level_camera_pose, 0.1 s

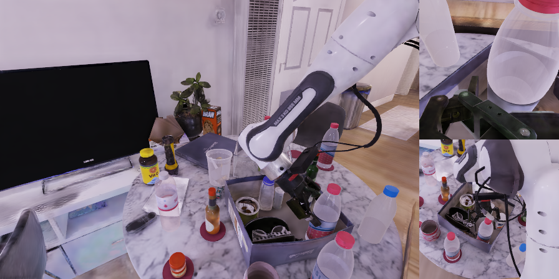R 328 482 430, 64 56 -52, -64 1 -77, 88. Camera 600, -1 46 89, 100 2 0
R582620357564556448436501423088

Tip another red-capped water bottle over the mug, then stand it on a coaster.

R583618356564557448436500423088
